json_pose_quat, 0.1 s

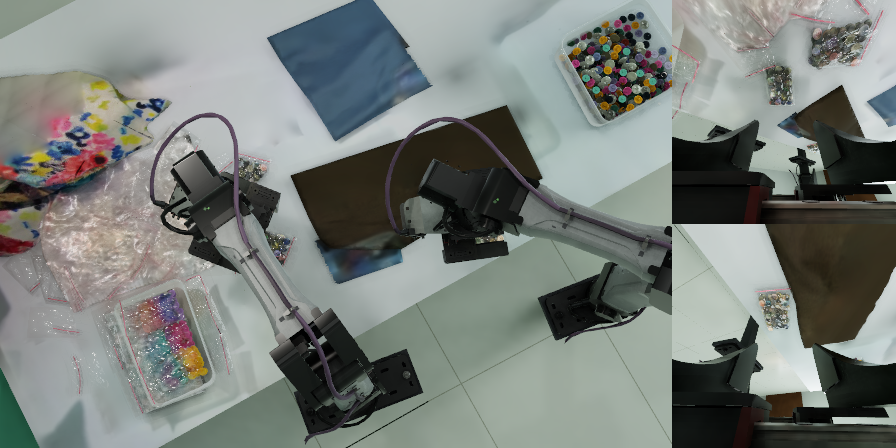R 201 -64 102, 4 5 -100, 97 -23 3, 87. L 305 289 101, 5 1 -100, 74 -68 3, 87. Camera 126 217 1365, 12 -4 -99, -36 -93 0
{"right": {"position": [0.201, -0.064, 0.102], "rotation": [0.008, -0.783, -0.621, -0.031], "gripper": 0.087}, "left": {"position": [0.305, 0.289, 0.101], "rotation": [0.007, 0.915, 0.402, 0.023], "gripper": 0.087}}

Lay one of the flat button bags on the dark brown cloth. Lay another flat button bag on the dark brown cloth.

{"right": {"position": [0.193, -0.064, 0.092], "rotation": [0.003, -0.765, -0.644, -0.003]}, "left": {"position": [0.300, 0.290, 0.091], "rotation": [0.001, 0.905, 0.425, -0.001]}}
